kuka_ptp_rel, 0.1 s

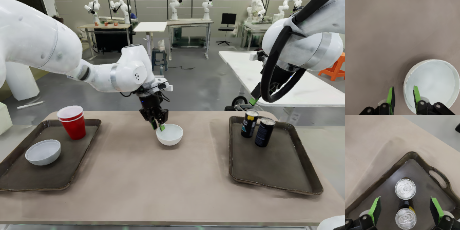R joints -13 -9 11 -129 19 135 -48, 563 -391 187, 28 20 -94, 57 -82 0, 84. L joints -32 27 0 -98 -15 130 8, 558 9 57, -4 -22 -97, -50 -84 21, 33. Camera -107 -62 551, 84 1 -54, 1 -100 0

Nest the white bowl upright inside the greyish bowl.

R: GRIP(85.4)
L: PTP_REL {A1 0.02, A2 0.09, A3 -0.05, A4 -0.09, A5 -0.09, A6 0.12, A7 0.04}
L: GRIP(0.0)
